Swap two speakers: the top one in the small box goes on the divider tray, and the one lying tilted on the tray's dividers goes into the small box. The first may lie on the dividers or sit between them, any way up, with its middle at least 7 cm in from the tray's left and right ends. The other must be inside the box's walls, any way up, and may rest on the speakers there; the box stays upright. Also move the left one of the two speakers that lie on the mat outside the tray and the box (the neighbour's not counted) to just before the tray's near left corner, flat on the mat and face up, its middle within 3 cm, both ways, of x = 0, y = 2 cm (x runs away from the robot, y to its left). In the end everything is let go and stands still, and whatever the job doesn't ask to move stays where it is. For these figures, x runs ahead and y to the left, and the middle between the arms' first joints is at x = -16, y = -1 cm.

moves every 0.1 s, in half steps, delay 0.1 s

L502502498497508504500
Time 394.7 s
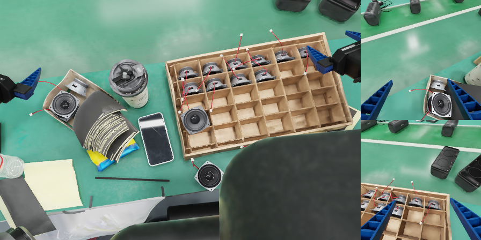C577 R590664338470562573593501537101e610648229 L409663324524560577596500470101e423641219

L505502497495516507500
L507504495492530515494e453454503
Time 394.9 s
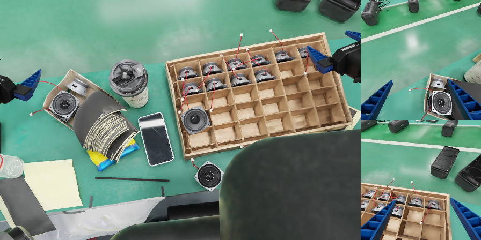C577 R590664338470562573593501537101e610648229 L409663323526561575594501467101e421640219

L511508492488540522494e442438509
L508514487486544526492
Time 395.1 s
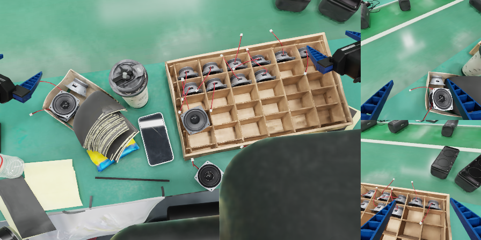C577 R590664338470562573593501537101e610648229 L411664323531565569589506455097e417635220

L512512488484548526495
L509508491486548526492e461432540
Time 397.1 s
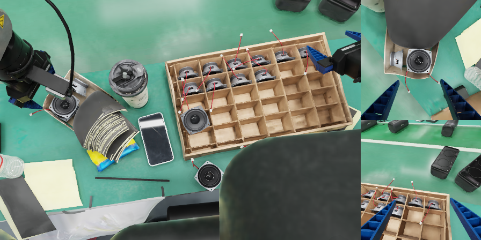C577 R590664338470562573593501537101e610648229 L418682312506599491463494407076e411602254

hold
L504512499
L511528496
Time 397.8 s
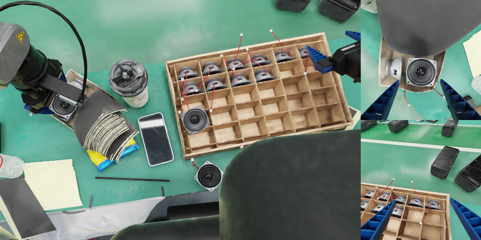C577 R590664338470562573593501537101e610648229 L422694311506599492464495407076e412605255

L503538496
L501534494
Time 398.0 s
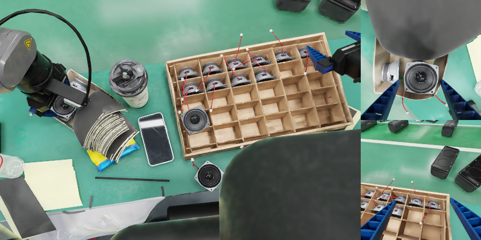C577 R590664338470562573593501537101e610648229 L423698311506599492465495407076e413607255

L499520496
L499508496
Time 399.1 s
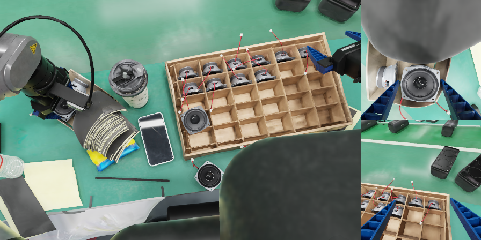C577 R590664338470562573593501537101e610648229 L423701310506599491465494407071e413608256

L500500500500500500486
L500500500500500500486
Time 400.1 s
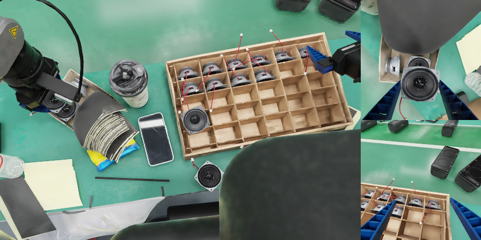C577 R590664338470562573593501537101e610648229 L421684310506599490465493407066e410599255

L537378486502502500490
L575422460502508498490
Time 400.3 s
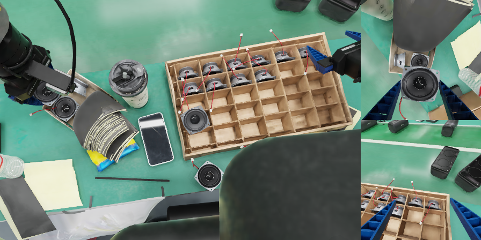C577 R590664338470562573593501537101e610648229 L424671310506599491465493407066e409591254

L600460443503508496490
L615486429499510494490
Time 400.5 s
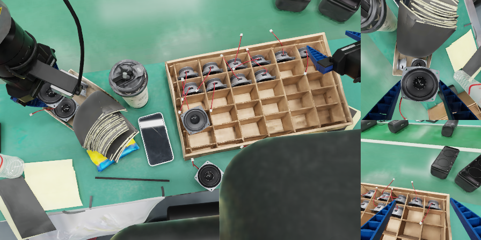C577 R590664338470562573593501537101e610648229 L432664305506599492464494407066e407587251

L612496431501510496490e499474494
L617500440501510496490e510480514
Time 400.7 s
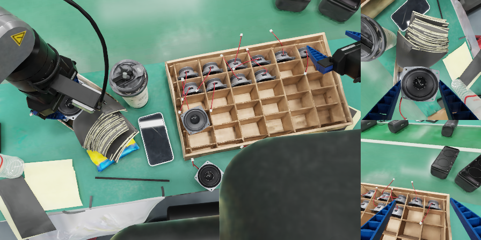C577 R590664338470562573593501537101e610648229 L444664298508599491461495408066e407585250

L620500447501510496490
L629504464501510496490
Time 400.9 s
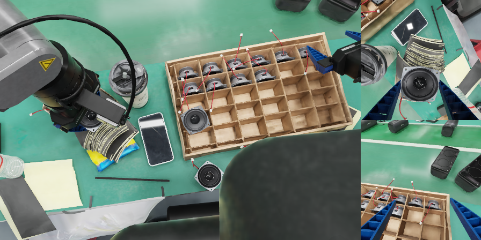C577 R590664338470562573593501537101e610648229 L456664291509599491459495409066e408584252

L632508475501510496490
L633510489503510496490
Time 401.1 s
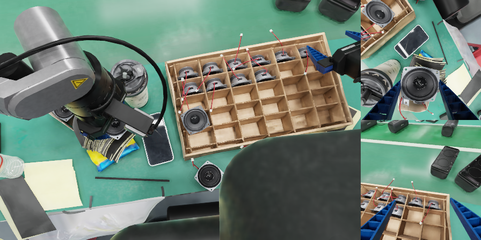C577 R590664338470562573593501537101e610648229 L470665288510599491457496410066e412586258

L632512497501510496490e581510586
L633512507501510496490e596502584
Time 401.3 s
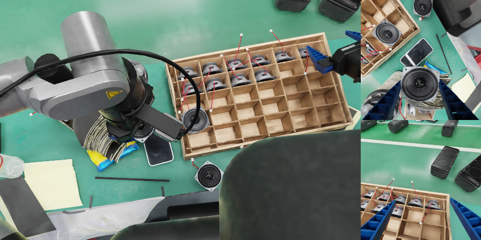C577 R590664338470562573593501537101e610648229 L483666287511599491455497411066e419589266

L631512515502510498490
L633514515503510496490
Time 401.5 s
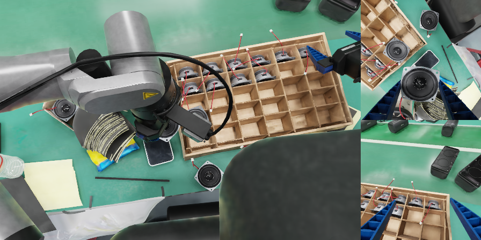C577 R590664338470562573593501537101e610648229 L497668288512599491452498412066e429590275

L634516514501508496490
L617514513500506498490e609496540
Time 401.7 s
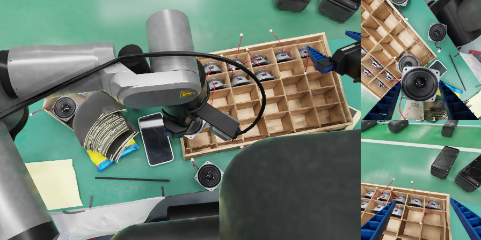C577 R590664338470562573593501537101e610648229 L511670289513599491450499414066e441592281

L604510511500506498490e599484528
L571504510
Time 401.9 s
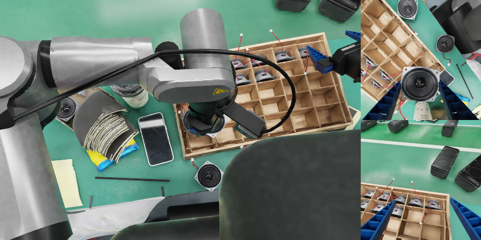C577 R590664338470562573593501537101e610648229 L523671291514598490448499415066e451592285

L548502506
L522502502
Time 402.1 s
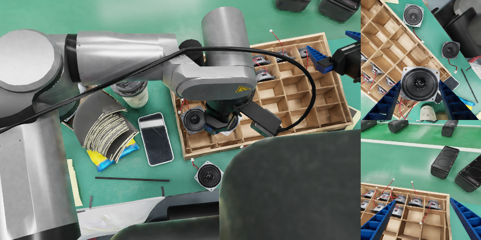C577 R590664338470562573593501537101e610648229 L529672292514598490447499415066e458592286

L506500499e506488501
Le500486500
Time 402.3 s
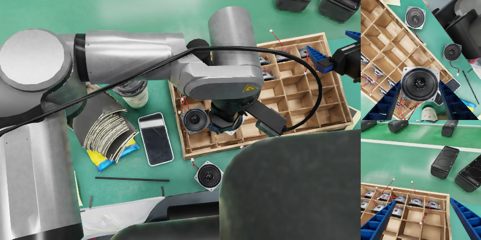C577 R590664338470562573593501537101e610648229 L531672291514598490447499415066e460592286

L500496502
hold
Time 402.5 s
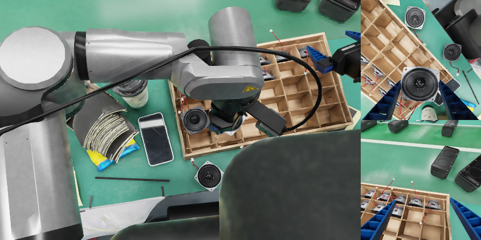C577 R590664338470562573593501537101e610648229 L531672292514599490447499415066e460591286

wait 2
L504510499
L509524495
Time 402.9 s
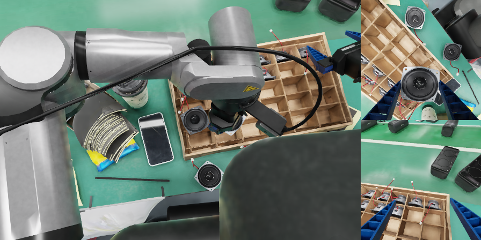C577 R590664338470562573593501537101e610648229 L531672292514599490447499415066e460591286

L514550490500502498490
L516570486
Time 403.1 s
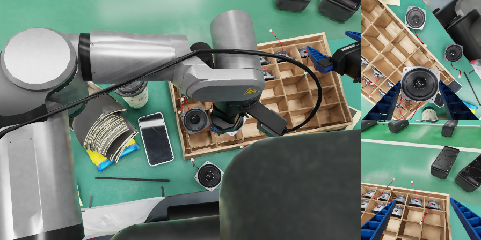C577 R590664338470562573593501537101e610648229 L532675291515598491447500415066e461592286

L513578484e525536498
L514578486e525538496
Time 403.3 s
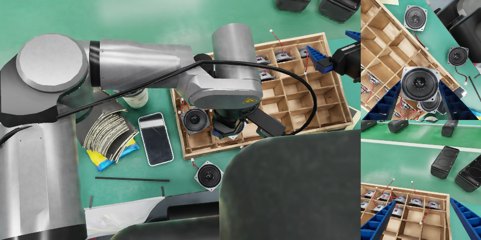C577 R590664338470562573593501537101e610648229 L534683290515598491446500416066e463596286

L505562493
L501548494
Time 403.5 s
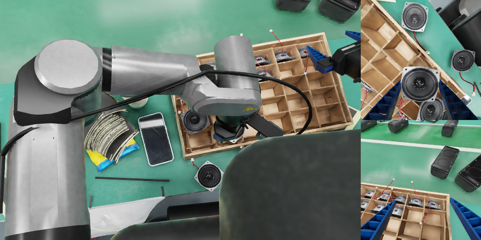C577 R590664338470562573593501537101e610648229 L535690289515598491446500416066e465600286

L500534498
L501528496
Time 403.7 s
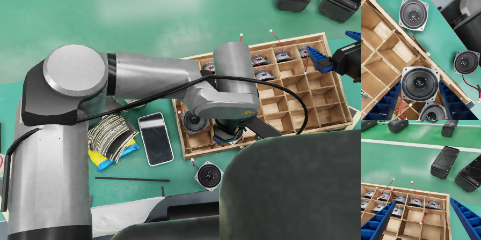C577 R590664338470562573593501537101e610648229 L535694289515598491447500416066e466602285

L498516498
L498506498
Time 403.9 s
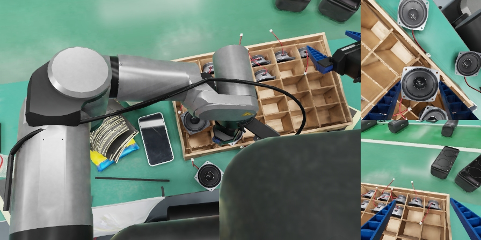C577 R590664338470562573593501537101e610648229 L535696289515598490447500415066e467603285

hold
hold
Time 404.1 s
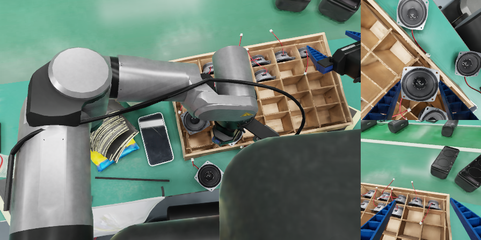C577 R590664338470562573593501537101e610648229 L535696289515598490447500415066e467604285

L500502500500500500514
L500502500500500500514
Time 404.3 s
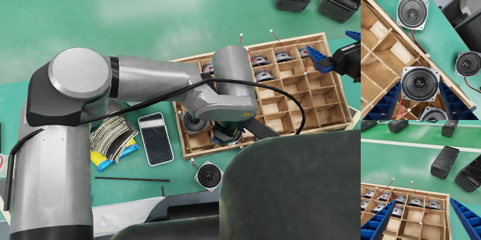C577 R590664338470562573593501537101e610648229 L535696289515598490447500415067e467604285

L500502500500500500510
hold
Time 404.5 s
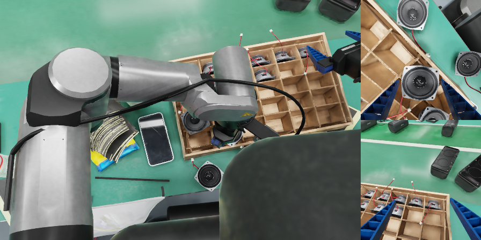C577 R590664338470562573593501537101e610648229 L535696289515598490447500415078e467604285

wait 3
L500486500
L500472500
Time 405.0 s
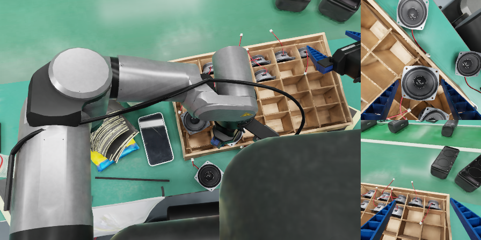C577 R590664338470562573593501537101e610648229 L535696289515598490446500416078e466603285

L492452485
L481442467502502500500
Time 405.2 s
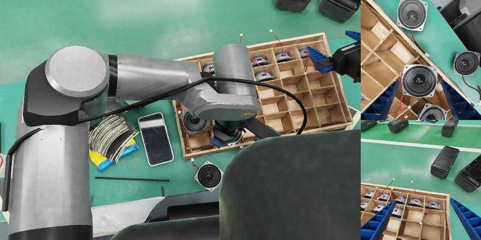C577 R590664338470562573593501537101e610648229 L535693288515598490447500415078e465602285

L460472433502510500500
L444506406500512500500
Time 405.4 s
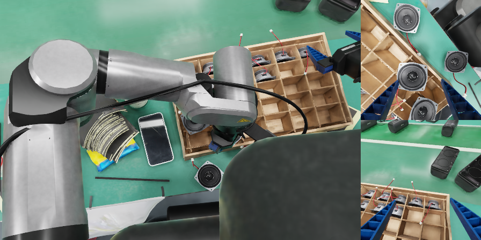C577 R590664338470562573593501537101e610648229 L532688283515598491445501416078e462599286

L443520402498512502500
L451518415498510502500e461526490
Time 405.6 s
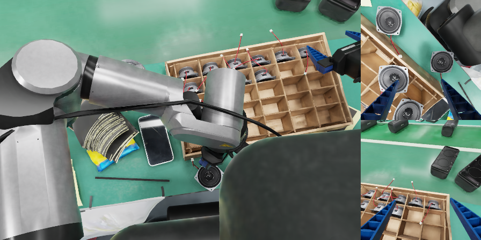C577 R590664338470562573593501537101e610648229 L527690273514599490442500419078e457599285

L465512442500506500500e471524489
L476508460498504500500
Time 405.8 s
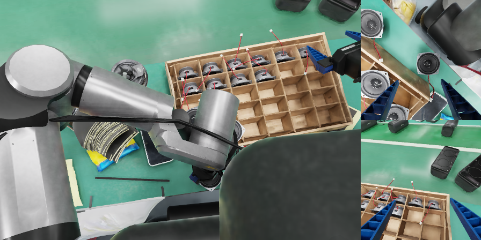C577 R590664338470562573593501537101e610648229 L522691266514599490439500421078e454601284

L488502484
L497500495
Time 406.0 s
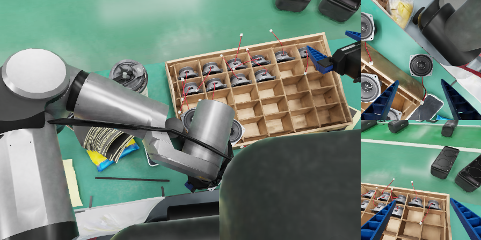C577 R590664338470562573593501537101e610648229 L520692262514598489438500422078e453602284

hold
hold
